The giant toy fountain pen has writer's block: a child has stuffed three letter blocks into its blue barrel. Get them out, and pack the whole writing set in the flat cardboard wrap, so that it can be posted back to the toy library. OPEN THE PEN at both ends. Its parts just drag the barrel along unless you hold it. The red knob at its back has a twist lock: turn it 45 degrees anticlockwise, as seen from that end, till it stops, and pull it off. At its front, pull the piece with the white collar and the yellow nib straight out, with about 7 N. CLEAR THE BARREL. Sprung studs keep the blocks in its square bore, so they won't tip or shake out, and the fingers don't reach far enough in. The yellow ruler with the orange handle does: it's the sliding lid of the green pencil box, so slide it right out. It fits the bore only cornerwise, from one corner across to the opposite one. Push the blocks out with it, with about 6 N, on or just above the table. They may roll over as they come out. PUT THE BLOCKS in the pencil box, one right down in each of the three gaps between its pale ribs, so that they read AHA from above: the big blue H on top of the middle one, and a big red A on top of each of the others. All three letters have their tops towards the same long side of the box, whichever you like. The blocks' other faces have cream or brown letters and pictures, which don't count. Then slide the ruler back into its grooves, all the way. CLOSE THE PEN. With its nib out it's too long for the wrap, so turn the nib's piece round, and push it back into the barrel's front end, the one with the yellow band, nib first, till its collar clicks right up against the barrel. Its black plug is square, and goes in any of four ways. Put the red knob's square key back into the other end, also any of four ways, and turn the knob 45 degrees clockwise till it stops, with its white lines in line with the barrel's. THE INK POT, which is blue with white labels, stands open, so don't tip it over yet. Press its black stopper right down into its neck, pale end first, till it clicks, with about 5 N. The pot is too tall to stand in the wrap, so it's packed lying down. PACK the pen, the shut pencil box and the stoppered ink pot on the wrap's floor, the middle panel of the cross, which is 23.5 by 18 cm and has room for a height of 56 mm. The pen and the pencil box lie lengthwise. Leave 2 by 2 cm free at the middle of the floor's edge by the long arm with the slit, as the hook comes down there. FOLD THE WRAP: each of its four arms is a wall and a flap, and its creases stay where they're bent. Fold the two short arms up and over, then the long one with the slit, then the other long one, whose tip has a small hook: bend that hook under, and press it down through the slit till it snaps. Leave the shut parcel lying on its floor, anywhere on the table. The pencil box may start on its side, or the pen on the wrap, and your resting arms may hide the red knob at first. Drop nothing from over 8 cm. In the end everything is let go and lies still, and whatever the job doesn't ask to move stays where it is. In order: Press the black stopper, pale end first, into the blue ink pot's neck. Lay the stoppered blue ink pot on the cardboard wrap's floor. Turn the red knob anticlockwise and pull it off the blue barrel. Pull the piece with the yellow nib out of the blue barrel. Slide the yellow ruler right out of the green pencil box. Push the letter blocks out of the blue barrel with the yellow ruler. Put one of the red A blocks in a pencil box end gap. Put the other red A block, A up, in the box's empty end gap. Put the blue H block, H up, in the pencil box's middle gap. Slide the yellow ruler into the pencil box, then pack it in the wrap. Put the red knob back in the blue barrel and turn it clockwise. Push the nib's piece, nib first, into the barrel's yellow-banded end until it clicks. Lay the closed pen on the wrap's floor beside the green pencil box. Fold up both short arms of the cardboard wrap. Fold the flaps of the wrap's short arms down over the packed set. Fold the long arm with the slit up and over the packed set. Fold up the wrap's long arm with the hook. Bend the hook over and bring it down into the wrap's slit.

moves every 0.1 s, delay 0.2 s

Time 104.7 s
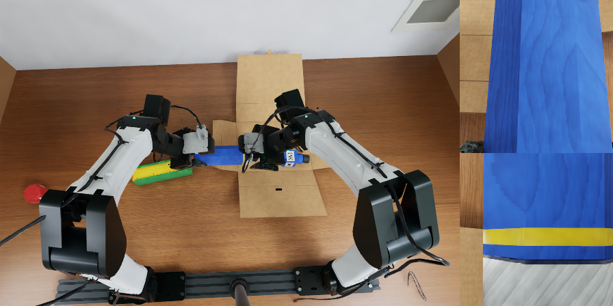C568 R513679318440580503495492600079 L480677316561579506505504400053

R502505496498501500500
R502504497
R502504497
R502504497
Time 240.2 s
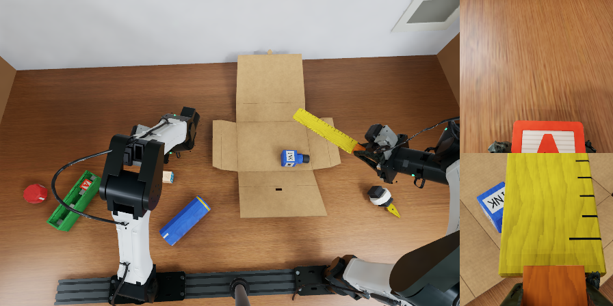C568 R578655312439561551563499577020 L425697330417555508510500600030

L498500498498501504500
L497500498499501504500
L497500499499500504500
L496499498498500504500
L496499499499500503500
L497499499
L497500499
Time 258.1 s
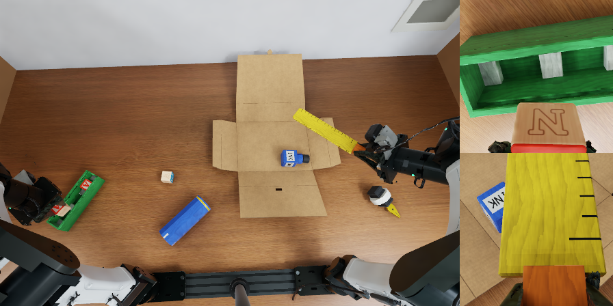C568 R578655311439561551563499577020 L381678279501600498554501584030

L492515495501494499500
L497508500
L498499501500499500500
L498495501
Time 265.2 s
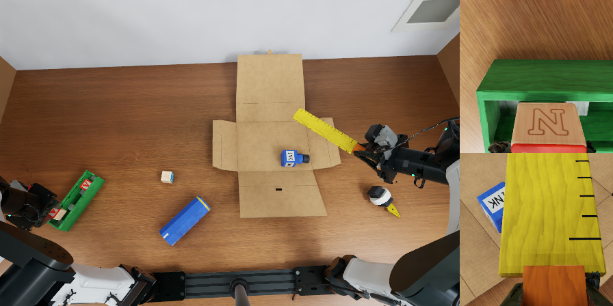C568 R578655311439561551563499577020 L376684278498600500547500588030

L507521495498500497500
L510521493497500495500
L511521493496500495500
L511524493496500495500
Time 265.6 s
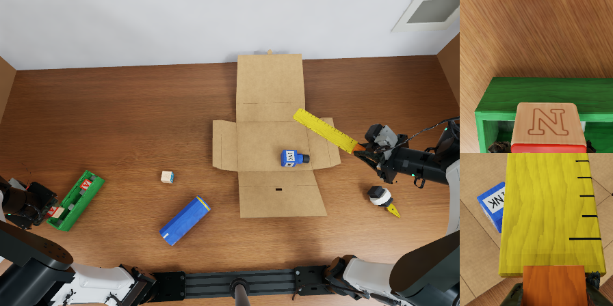C568 R578655311439561551563499577020 L374685279495600502547500588030

L511527492496500495500
L512529491496500494500
L517529489495501492500
L520528488494501491500
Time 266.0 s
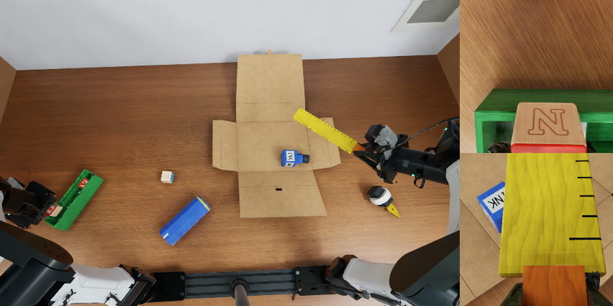C568 R578655311439561551563499577020 L372685281492600505547499588030

L521528487493501490500
L521528487493501490500
L521528487493501490500
L521528487493500490500
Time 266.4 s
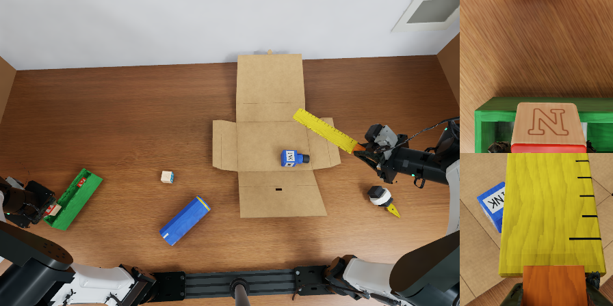C568 R578655311439561551563499577020 L371685281491599505547499588030

L521528487493501490500
L520528487493501491500
L520528487493500491500
L521528487493500490500
L521528487493501490500
L521528487493501490500
L521528487493501490500
L500500500500500500500
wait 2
L501502499
L503496499
L504491498
L506489498499501499500
L507489499499501499500
L508488499499501499500
L509488498499500499500
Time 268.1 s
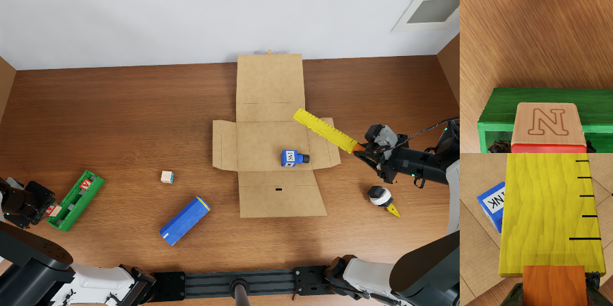C568 R578655311439561551563499577020 L373684280494600503547500588030

L508481498499500499500
L507475498
L505471499500501501500
L505470499500501500500
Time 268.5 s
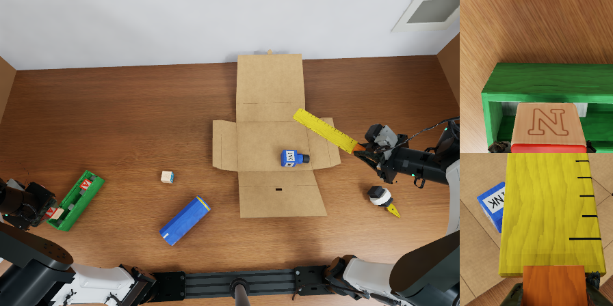C568 R578655311439561551563499577020 L376681278499600500547501588030

L504486499
L503500500500501500500
L505509498
L506512498499501498500
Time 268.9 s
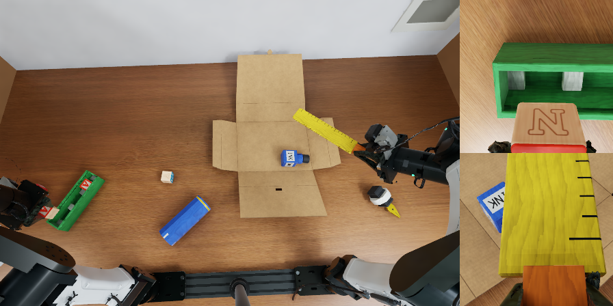C568 R578655311439561551563499577020 L376675278500600499547501588030

L508515497498501497500
L509517496498501497500
L509518497498501497500
L509518496497501497500
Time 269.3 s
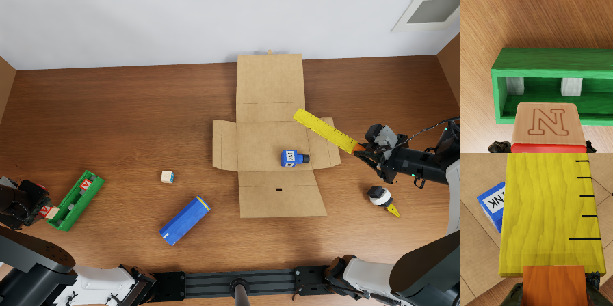C568 R578655311439561551563499577020 L376676278498600500547500588030

L507513496498501497500
L506510496498500497500
L506510496498500497500
L506510497498501497500
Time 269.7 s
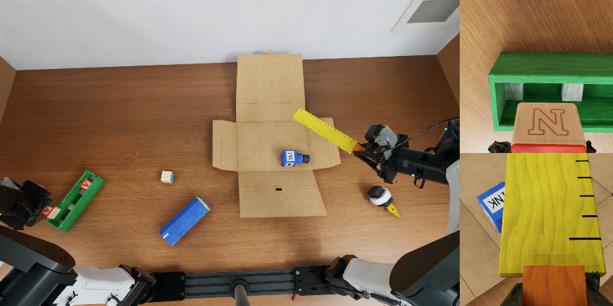C568 R578655311439561551563499577020 L376678278498600501547500588030

L506510497498501497500
L506510497498501497500
L506510497498501497500
L506510497498501497500
L506510497498500497500
L505508497
L503505498
L502503499
L502502499
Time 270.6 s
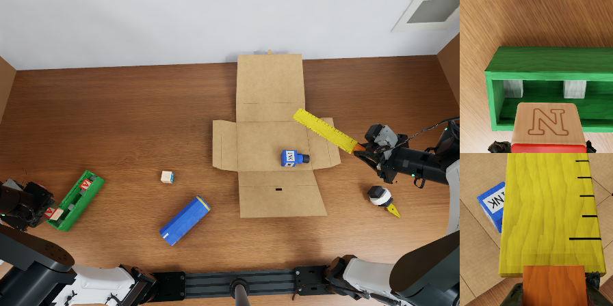C568 R578655311439561551563499577020 L377679277500600499547500588030

L502502499
L502502499
L502502499
L502502499
L502502500
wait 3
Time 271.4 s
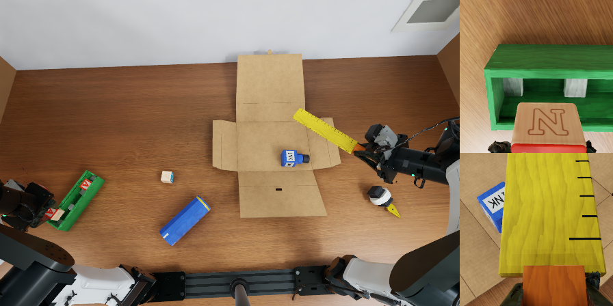C568 R578655311439561551563499577020 L377680277501600499547500588030

L500503500
L500505500
L500506500
L500507500
L500507500
L501507499
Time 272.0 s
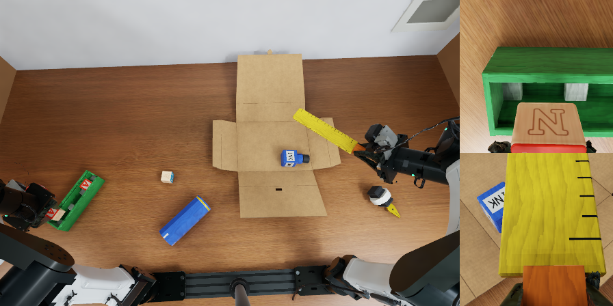C568 R578655311439561551563499577020 L377682277500600499547500588030

L501505500
L501503500
hold
hold
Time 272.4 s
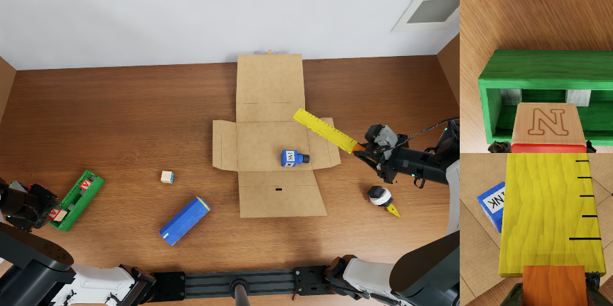C568 R578655311439561551563499577020 L377683277501600499547500588030

hold
L500502500
L500504501
L500503500
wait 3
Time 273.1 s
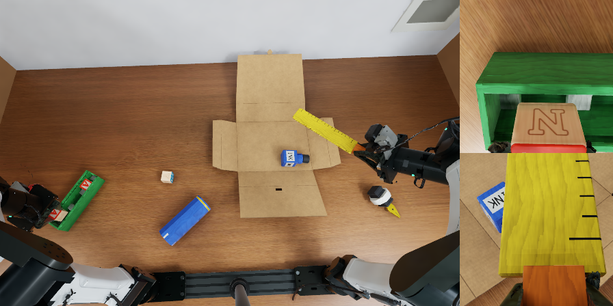C568 R578655311439561551563499577020 L377684277501600499547500588030

L500501501
L499502501
L499504501
L500506500
L500507500
L501508500
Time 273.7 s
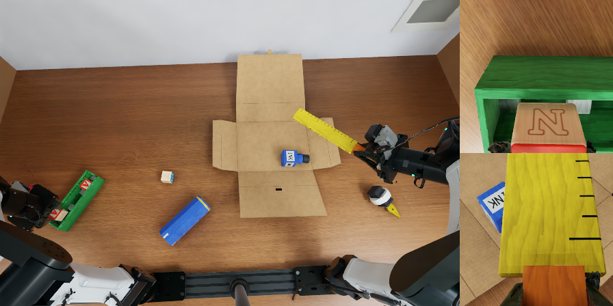C568 R578655311439561551563499577020 L377685277501600499547500588030

L500506500
L501503500
hold
hold
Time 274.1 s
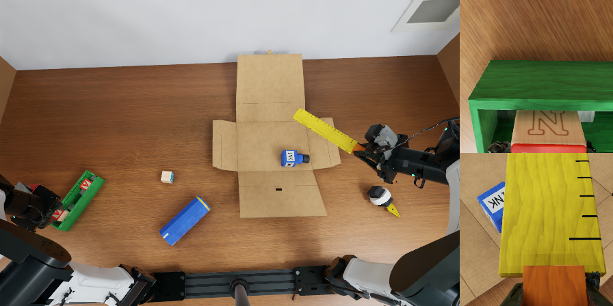C568 R578655311439561551563499577020 L377687277501600499547500588030

hold
L500504500
L500507501
L501509500500500500500
L501507500
L502507500
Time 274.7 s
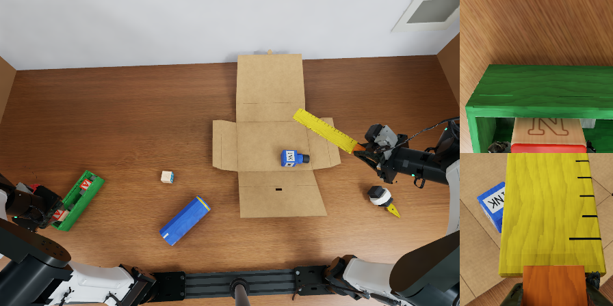C568 R578655311439561551563499577020 L377689278500600499547500588030

L501507501
L501509501
L501506501
L502503501
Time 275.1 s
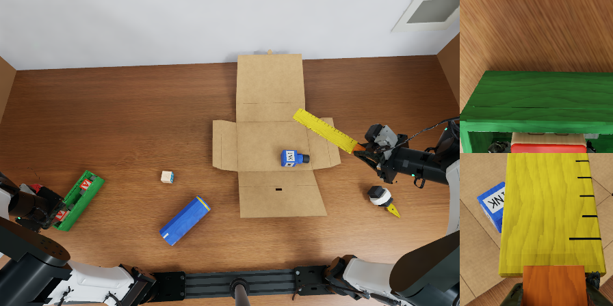C568 R578655311439561551563499577020 L377692277500600500547500588030

hold
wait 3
L501503501
L501506500
L501508499
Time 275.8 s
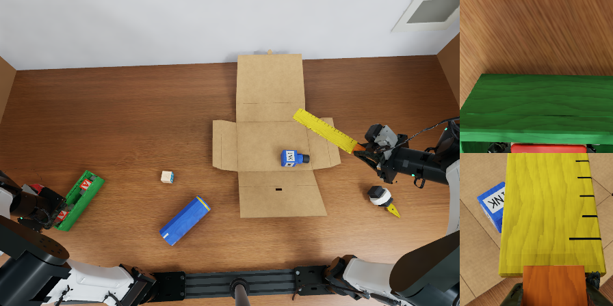C568 R578655311439561551563499577020 L377693278500600499547500588030

L501508499
L501506499
L500503500
hold
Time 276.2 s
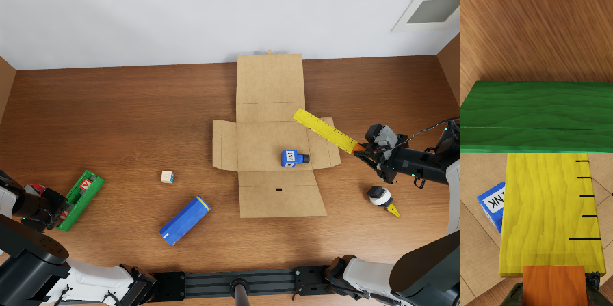C568 R578655311439561551563499577020 L377695278500600500547500588030

hold
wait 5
L500500500500501500514
L500500500500501500507
hold
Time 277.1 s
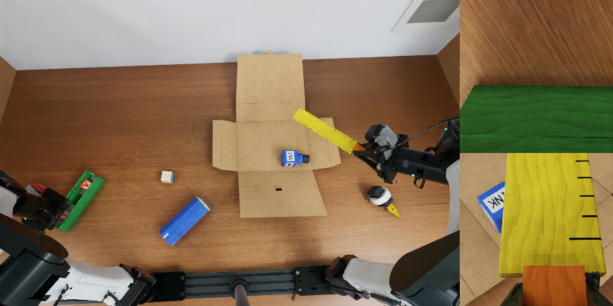C568 R578655311439561551563499577020 L377695277501600499547500588035

hold
hold
hold
hold
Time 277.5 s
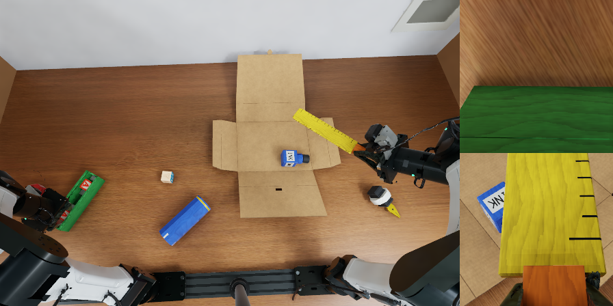C568 R578655311439561551563499577020 L377695277501600499547500588037

L497475502501501503500
L493450505503501505500
L499442510502508506500
L502442518503515510500
L519463515499524508500
L530482509495530505500
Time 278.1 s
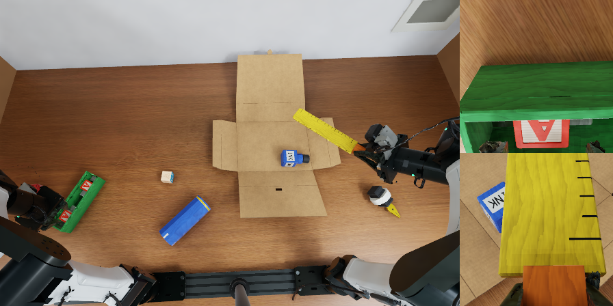C568 R578655311439561551563499577020 L380685279502600498552501585037

L532489506493533505500
L534491502492535505500
L531489504493535506505
L530488504493535506505
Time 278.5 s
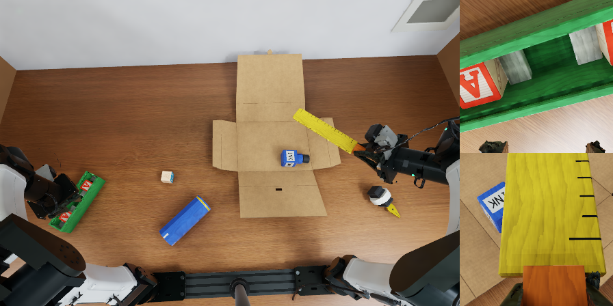C568 R578655311439561551563499577020 L392682284500600493578504563037

L530488504493535506500
L530489504493535506500
L529489505493535507500
L528488505493534507500
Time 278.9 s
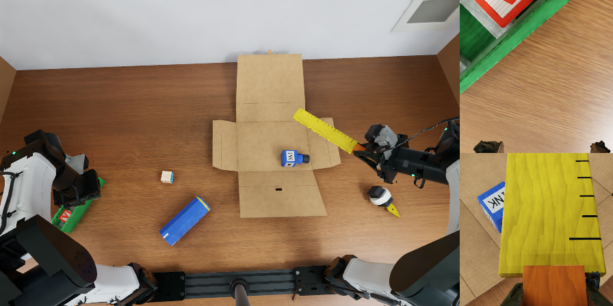C568 R578655311439561551563499577020 L405681288495599487596509528042

L527488509494534507500
L525488514494534507500
L525488514495534507506
L525487515495534507506
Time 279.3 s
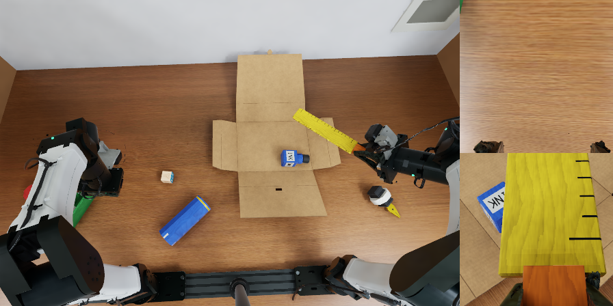C568 R578655311439561551563499577020 L418681291486598483599512489042

L526487516495534507500
L526488518495534507500
L526489518495534507500
L526488518495534507500
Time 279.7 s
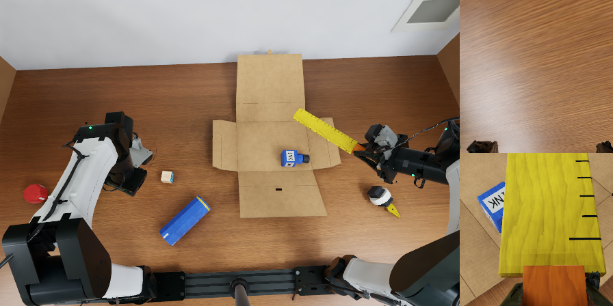C568 R578655311439561551563499577020 L430679294477596483587513453047

L527488518495534508500
L528488518495534508500
L528488518495534508505
L527488519495534508505
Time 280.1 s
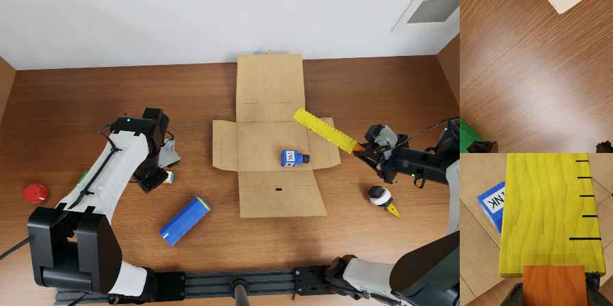C568 R578655311439561551563499577020 L441678298467593485563510423047

L527488520496534508500
L528488520496534508500
L525489518496534509500
L522490518495534509500
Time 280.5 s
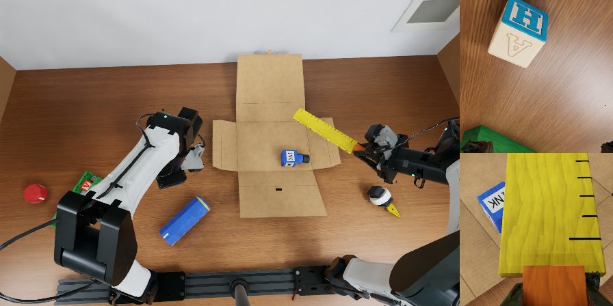C568 R578655311439561551563499577020 L453678301458590492531506405051

L519494519497529508500
L519497521499525507500
L503506514499515506500
L489512508499507505500
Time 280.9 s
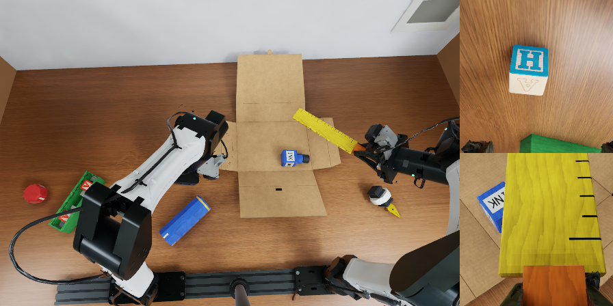C568 R578655311439561551563499577020 L461678304452587500499500400051

L486508504499503505500
L490504499499502504500
L493500502500502503500
L494498502501501503500
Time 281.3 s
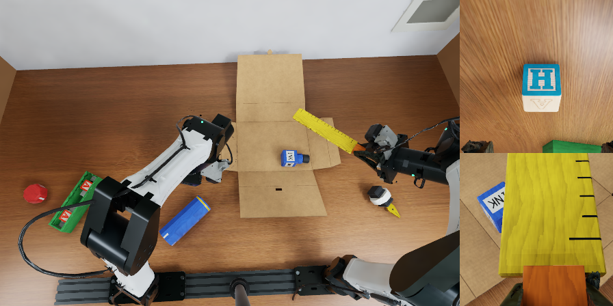C568 R578655311439561551563499577020 L461682305450587502492498400051

L494498502501500503500
L494498502501500503500
L493498503502500503500
L493498503502500503500
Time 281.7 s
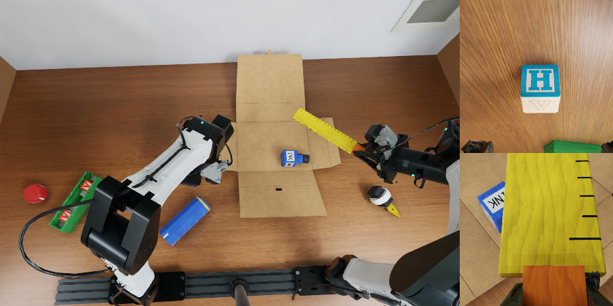C568 R578655311439561551563499577020 L461682305450587502491498400051

L493498503501500503500
L494498503
L494498503
L494498503
L494498503
L494498503
L494498503
L485508505502499503500
L476518506503498504500
L471525503501498504500
L474525500499498504500
L482518499499499503500
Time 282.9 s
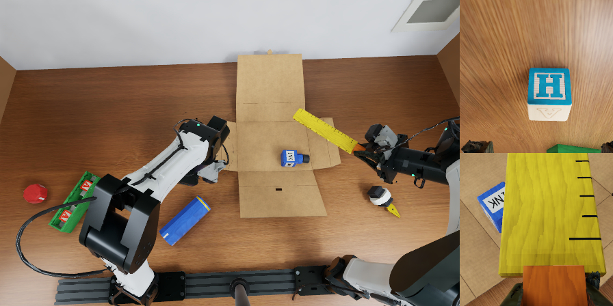C568 R578655311439561551563499577020 L456687307449586505493501400051

L485515498
L487513499
L489509499
L489508499
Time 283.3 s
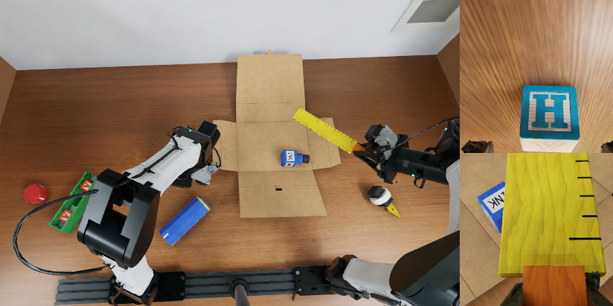C568 R578655311439561551563499577020 L452693307448585504494501400051

L490508499
L491507499
L492507499
L492507500
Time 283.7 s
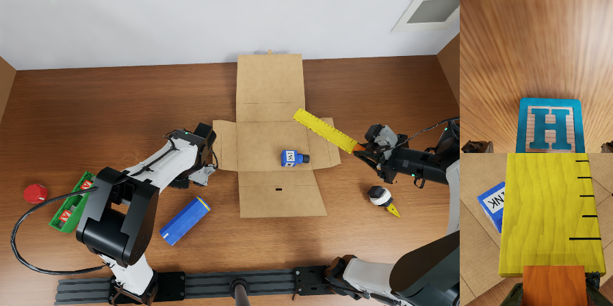C568 R578655311439561551563499577020 L450696306448585504494501400051

L491507499
L495506497498500500500
L499504496
L500503497
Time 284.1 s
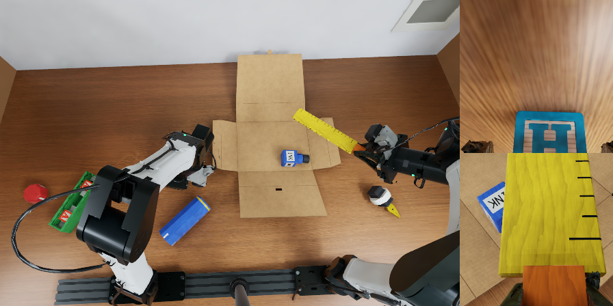C568 R578655311439561551563499577020 L449698306448585504494500400051

L500502498
L500502498
L500502498
L500502498
L499502498
L499502498
L500501498
L500501499
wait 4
L500501499499500499495
L500501499499500499495
L501501499499500499490
L501501499499500499490
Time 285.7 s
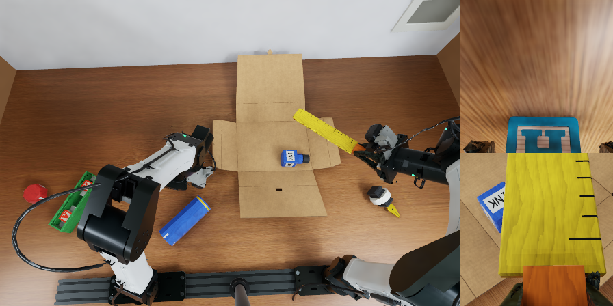C568 R578655311439561551563499577020 L449698306447585503493500400047

L501501500499500499490
L501501500500500499490
L501500500500500499490
L501500500500500499490
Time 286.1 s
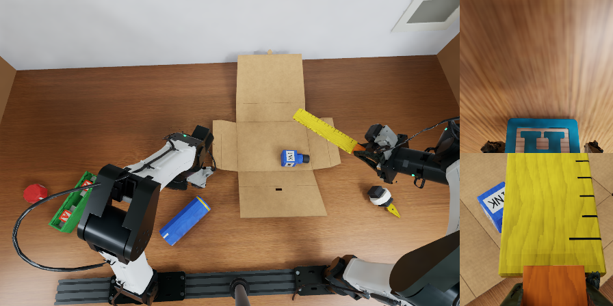C568 R578655311439561551563499577020 L449699306447585503493499400032

L501500500500500499490
L501500500500500499495
L501500500499500499495
L502478504502500498495
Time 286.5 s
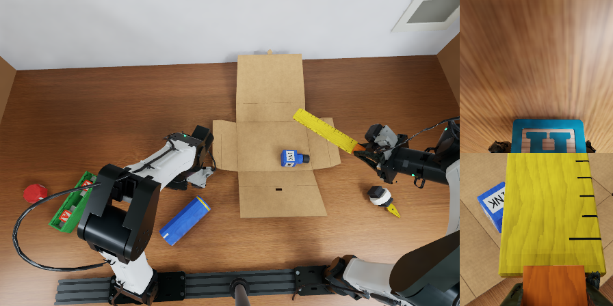C568 R578655311439561551563499577020 L449699306447585503493499400030

L503455510505499497505
L502458509508497490500
L503466512514494483500
L502478508514492478500
